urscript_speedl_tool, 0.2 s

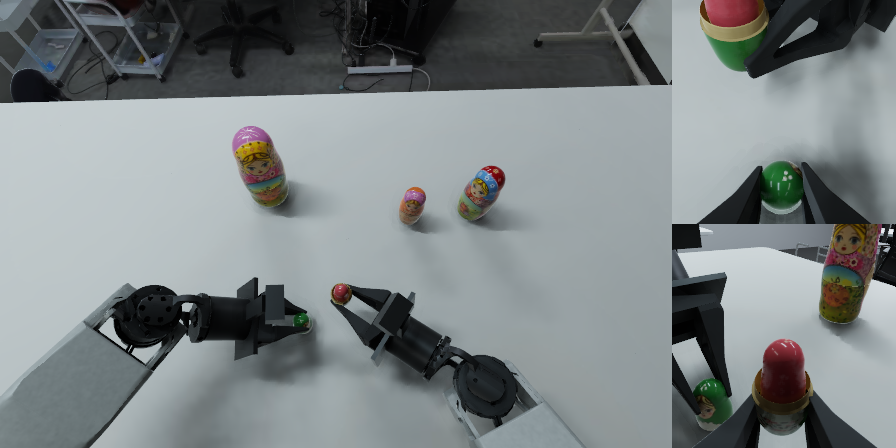R -5 491 119, -81 15 57, 57 -2 82, 26. L -74 530 92, 79 61 7, 9 -1 -100, 23. Camera 559, -3 90 44, 100 3 0

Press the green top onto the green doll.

speedl(in_tool([0.000, 0.000, 0.000, 0.00, 0.00, 0.00]), a=5) # right
rq_move(210) # right
speedl(in_tool([0.037, 0.001, -0.031, 0.00, 0.00, 0.00]), a=5) # left
rq_move(215) # left
